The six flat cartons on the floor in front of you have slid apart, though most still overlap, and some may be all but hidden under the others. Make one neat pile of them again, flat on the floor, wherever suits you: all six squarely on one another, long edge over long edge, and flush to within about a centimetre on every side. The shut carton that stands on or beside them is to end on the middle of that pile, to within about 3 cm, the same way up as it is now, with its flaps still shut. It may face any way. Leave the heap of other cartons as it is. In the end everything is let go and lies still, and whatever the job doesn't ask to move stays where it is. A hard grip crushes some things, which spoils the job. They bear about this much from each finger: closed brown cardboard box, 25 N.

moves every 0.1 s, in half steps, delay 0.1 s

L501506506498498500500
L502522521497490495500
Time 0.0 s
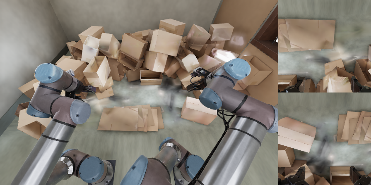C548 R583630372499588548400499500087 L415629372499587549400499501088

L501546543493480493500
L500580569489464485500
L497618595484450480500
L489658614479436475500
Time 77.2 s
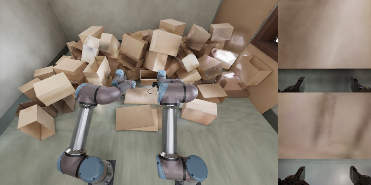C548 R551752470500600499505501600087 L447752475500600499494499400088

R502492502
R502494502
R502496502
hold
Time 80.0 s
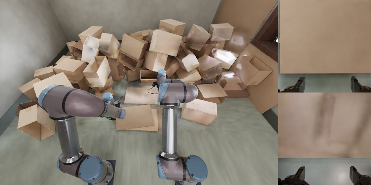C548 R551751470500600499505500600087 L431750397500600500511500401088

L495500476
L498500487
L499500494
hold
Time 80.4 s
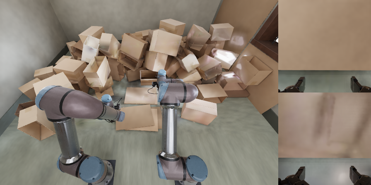C548 R551751470500600499505500600087 L430751393500600500512500401088

hold
hold
R496500491
R484500470500496500500
R468500436500494500500
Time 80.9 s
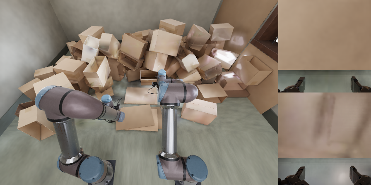C548 R551751470500600499505501600087 L430750392500600500512500401088

R450494396502490500500
R436494354502486500500
R425494315502484500500
R422494284500480500500
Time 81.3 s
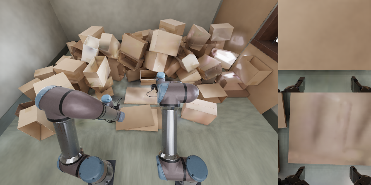C548 R545751456500600499501501600087 L430750392500600500512500401088

R422494264500480500500
R429496259500480500500
R439496269500482500500
R452496296500484500500
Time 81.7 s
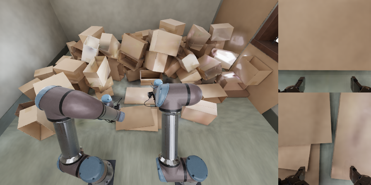C548 R536751432500600499494501600087 L430750393500600500512500401088

R465496342500488500500
R478496396500492500500
R488496438
R494496468
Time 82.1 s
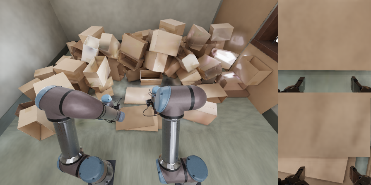C548 R531751410500600499488501599087 L430750393500600500512500401088

R497496485
R499496496
R500498500
hold
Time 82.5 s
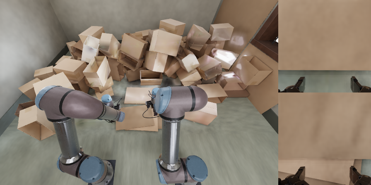C548 R531751408500600499488501599087 L430750393500600500512500401088

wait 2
R500508500 L498508502
R500516498 L497518505
R500526498 L494530507
R499536494 L494538509
R500540492 L493542513
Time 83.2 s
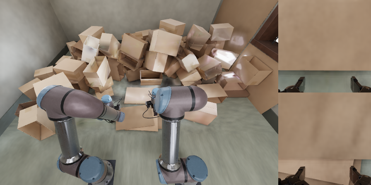C548 R531752409500600500488500599087 L430752393500600500512500401088

R500542490 L493542513
R500534492 L496534511
R500534492 L498532510
R499534494 L501532506
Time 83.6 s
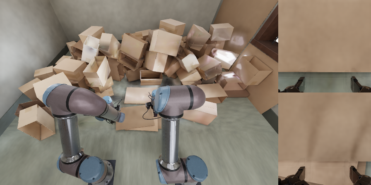C548 R531756408500600500488500599087 L429757394500600500512500401088

R499530496 L501526506
R499526496 L501522504
R499522496 L501518504
R499516496 L502512502
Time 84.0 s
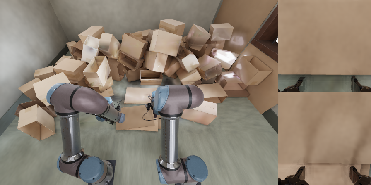C548 R531759408500600500488500599087 L429760394500600500512500401088

R499512496 L502508502
R499508496 L502504502
R498506498
R495504497 L504500503
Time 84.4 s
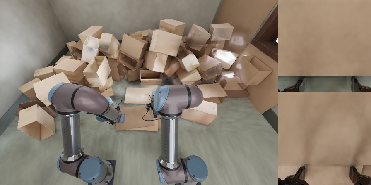C548 R531760408500600500488500599087 L429762394500600500512500401088

R493504496 L507500504
R490502498 L510500502
R490500498 L512500502
R490498500 L512500502
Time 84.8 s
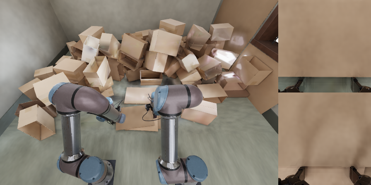C548 R530761407500600499488501599087 L430762395500600500512500401088

R490498500 L512498502
R491498502 L508498502
R491498502 L508498502
R492492500 L508492502
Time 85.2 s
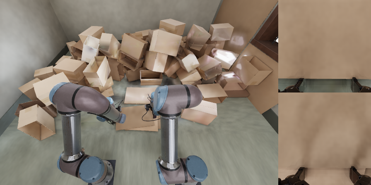C548 R530761407501600499488501599087 L431762395500600500512500401088

R492488500 L508488502
R492476500 L508476502
R492464500 L508464502
R493454503 L508454502
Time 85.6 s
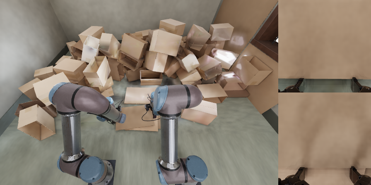C548 R530760407501600499488501599087 L430761395499600499512499401088

R493460503 L508460502
R491470502 L508470502
R491480502 L508482502
R491486502 L508488502
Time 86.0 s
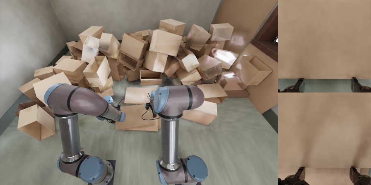C548 R530756407501600499488501599087 L430757395499600499512499401088

R491490502 L508492502
R491492502 L508494502
R492494500 L508496502
R492494500 L508496502
R494494501 L508496502
R494494501 L508496502
R494494501 L508496502
R492494500 L508496502
R492494500 L508496502
R492494500 L508496502
R491494502 L508496502
R494494501 L508496502
R494496509502500502500 L510496512
R497496516 L512496521
R501496525502502502500 L516496532500504498500
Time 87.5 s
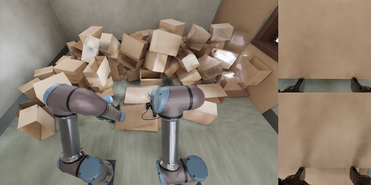C548 R530755407501600499488501599087 L431756395499600499512500401088

R501496533 L516496540
R503498535 L517498546
R505496538502502502500 L519498549
R504496540 L519498549500504498500
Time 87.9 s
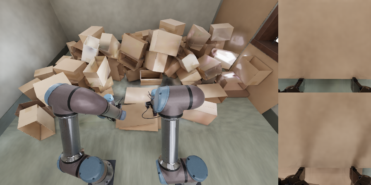C548 R531755411501600499489501599087 L432756400499600500511500401088

R504496540502502502500 L521498549
R504498540 L520498551
R503498537500502502500 L519498547
R503498537 L519498549500504498500
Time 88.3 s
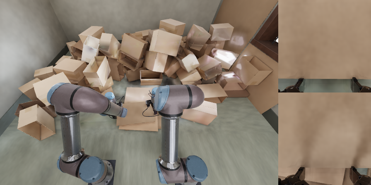C548 R532755415501600500490500600087 L433756405499600500510500401088

R503498537500504502500 L519498549
R505498538 L519498549
R505498538 L520498551500504498500
R504498540 L520496551
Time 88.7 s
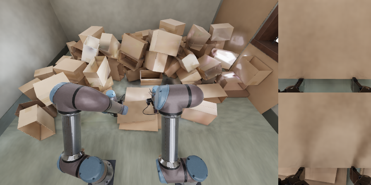C548 R534755420501600500492500600087 L434756411499600500509500400088

R504498540500502502500 L520496551500504498500
R504498540 L520496551
R505498538500502502500 L519498547
R505498538 L519498547500504498500
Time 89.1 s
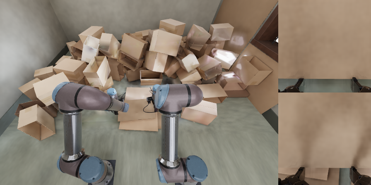C548 R535755424501600500493500600087 L435756417499600500508500400088

R505498538500504502500 L519498549
R505498538 L519498549500504498500
R505498538 L520498551
R505496538 L520498551500504498500
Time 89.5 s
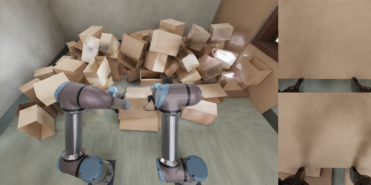C548 R536755429501600500494501600087 L437756422499600500507500400088

R504496540502502502500 L520498551
R504496540 L520496551500504498500
R503498537502502502500 L519496547
R503498537 L519496547500504498500
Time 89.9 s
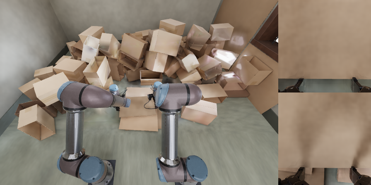C548 R538755433501600500495500600087 L438756428499600500506500400088

R503498537500504502500 L519498547
R503498537 L519498547500504498500
R503498537 L519498549
R503498537 L519498549500504498500
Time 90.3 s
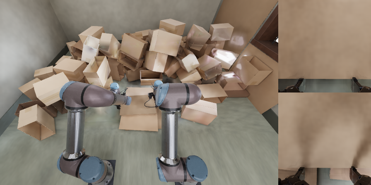C548 R539755437501600500496500600087 L439756433499600500505500400088

R502498539500502502500 L519498549
R502498539 L520498551500504498500
R503498537500502502500 L519498547
R503498537 L519496547500504498500
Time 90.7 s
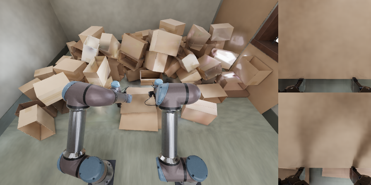C548 R540755442501600500497500600087 L440756439499600500503500400088

R503498537500504502500 L519496547
R503498537 L521496549500506498500
R503498537 L521498549
R505496538 L521498549
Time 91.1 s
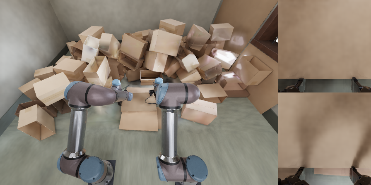C548 R542755446501600500499500600087 L442756444499600500502500400088

R504496540502502502500 L521498549
R504496540 L521498549500504498500
R503496537502502502500 L519498547
R503496537 L519498545
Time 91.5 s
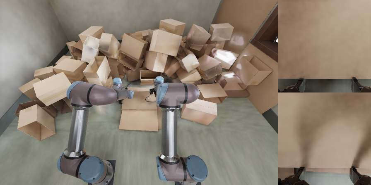C548 R543755451501600500500500600087 L443756451499600500500500400088

R503498537500504502500 L519498547498504500500
R502498539 L519498547
R502498539 L519498549500504500500
R502498539 L519498549
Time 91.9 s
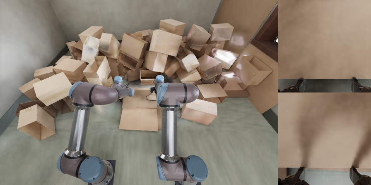C548 R545755456501600500501500600087 L445756457499600500499500400088

R502496539500502502500 L521498549500504498500
R502496539 L521498549
R503498537500502502500 L519498545
R503498537 L519498545500504498500
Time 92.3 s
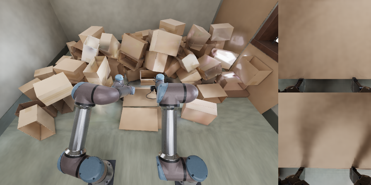C548 R546755460501600500502500600087 L446756462499600500498500400088

R503498537500504502500 L521498545
R503498537 L521498547500504498500
R503498537 L521498547
R503498537 L521498547500504498500
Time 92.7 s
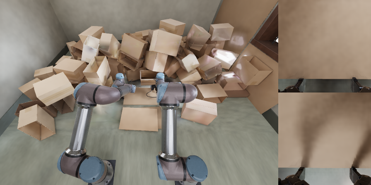C548 R547755464501600499504501600087 L447756467499600500497500400088

R503498537502502502500 L519500545
R500506531 L519508539498504498500
R499514526 L516516532
R496520518 L514522521
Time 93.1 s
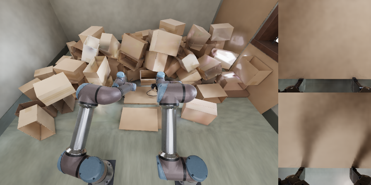C548 R548756468501600500505500600087 L448757473499600500496500400088

R494524511 L512526513
R493518507 L511520506
R491512504 L509512504
R497506504 L504506503
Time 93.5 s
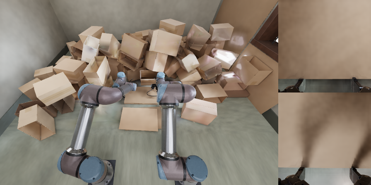C548 R549759470501600500505500600087 L449759474499600499495499400088

R502502502 L500502502
R506494501 L494494501
R512488502 L489488502
R512476500 L487476502
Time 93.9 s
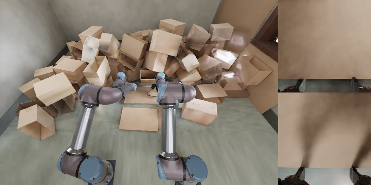C548 R549759470500600500505500600087 L449760475500600499495499400088

R512464500 L487464502
R512452502 L487454502
R508446502 L492448500
R508444502 L494446501
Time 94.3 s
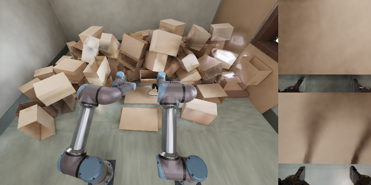C548 R550756470500600500505500600087 L448757475500600499495499400088

R506448501 L494452501
R506460501 L496464501
R504472503 L496474501
R504480503 L498482502
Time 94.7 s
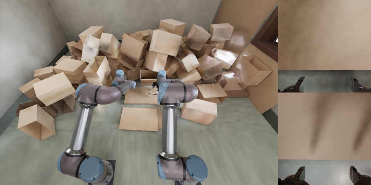C548 R550752470500600500505500600087 L447752475500600499495499400088

R502486502 L498488502
R502488502 L498490502
R502490502 L498492502
R502490502 L498494502
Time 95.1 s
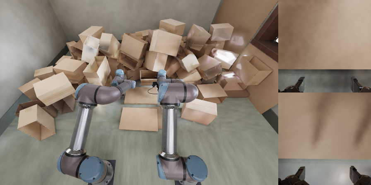C548 R551751469500600500505500600087 L447751475500600499495499400088

R502494502 L498496502
R502496502
hold
hold
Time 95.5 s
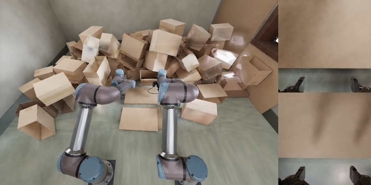C548 R551750470500600500505500600087 L447750475500600499495499400088

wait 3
L501502494
L504502478
L507504455
L510506422
L512508390
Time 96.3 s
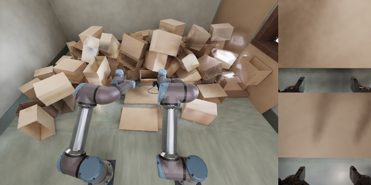C548 R551749470500600500505500600087 L447750473500600499495499400088

L511510357500502500500
L507510326
L502512300
L494510278
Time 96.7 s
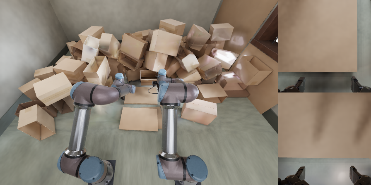C548 R551749470500600500505500600087 L448752455500600499494499400088

L487510263
L478508257500502500500
L472506259
L469506271
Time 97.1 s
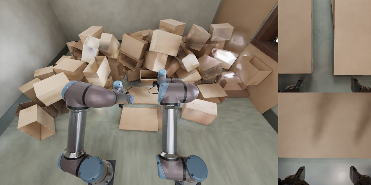C548 R551750470500600500505500600087 L447752431500600500494500400088

L467504293
L470504327
L475502370
L483502415
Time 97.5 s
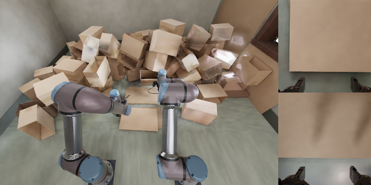C548 R551750470500600500505500600087 L443753406500600500493500400088

L490502449
L495502473
L499500485
L500500492
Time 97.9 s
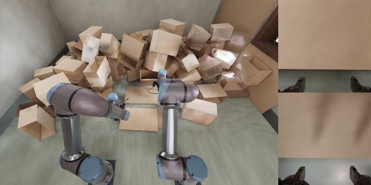C548 R551750470500600500505500600087 L442753398500600500493500400088

hold
hold
L501500504
L501500504
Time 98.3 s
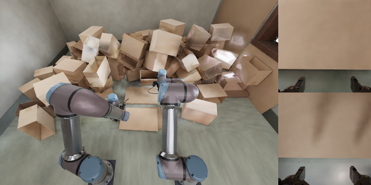C548 R551750470500600500505500600087 L442753397500600500493500400088

L501500504
L501500504
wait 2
R499500494
R497502477
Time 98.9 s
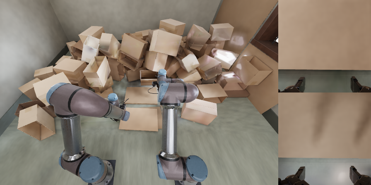C548 R551750470500600500505500600087 L442753398500600500493500400088

R494504450
R490504418500502500500
R485506383
R482508347
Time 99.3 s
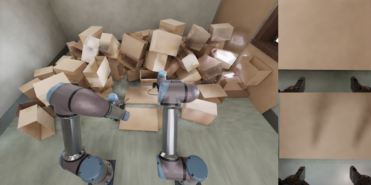C548 R550751463500600499505501600087 L442753397500600500493500400088

R481508314
R478508287
R476508267
R477508254500502500500
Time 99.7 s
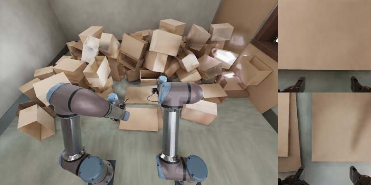C548 R548752444500600499506501600087 L442753397500600500493500400088

R477506252
R479504263
R481502284
R484502317
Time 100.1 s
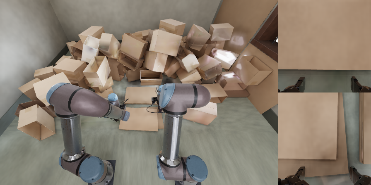C548 R545753415500600499506501600087 L442753397500600500493500400088

R489500363
R494500411
R496498448
R497498475
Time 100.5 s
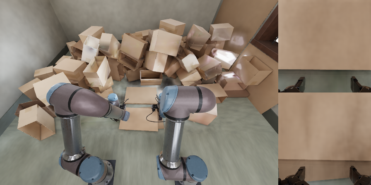C548 R544753396500600499506501600087 L442753397500600500493500400088

R498498489
R499498496
hold
hold
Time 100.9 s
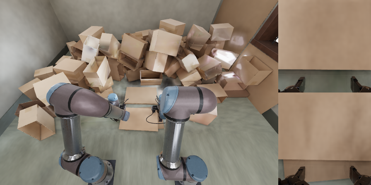C548 R543753394500600499506501600087 L442753397500600500493500400088

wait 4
R500508500 L499508504
R500514498 L499518506
R501524494500502500500 L498528508
R502532490 L498536510
R502536488 L498540512
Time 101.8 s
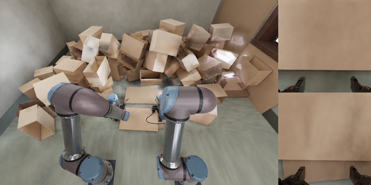C548 R543754394500600500507500600087 L442754398500600500493500400088

R502540488 L500544512
R502540492 L500544508
R499540494 L501542506
R499534496 L502534502
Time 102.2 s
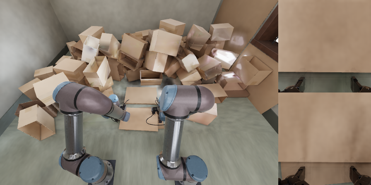C548 R544758393500600500507500600087 L441759399500600500493500400088

R499528496 L502528502
R499520496 L502518500
R498514498 L502512500
R498510498 L502508500
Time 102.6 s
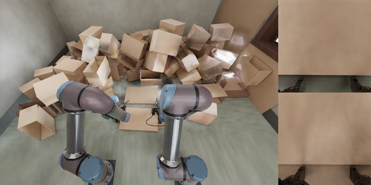C548 R543761393500600500507500600087 L441762399500600500493500400088

R498506498 L502504500
R496504497 L504504501
R494504499 L506502499
R492502498 L510502500
R490502500 L511500498
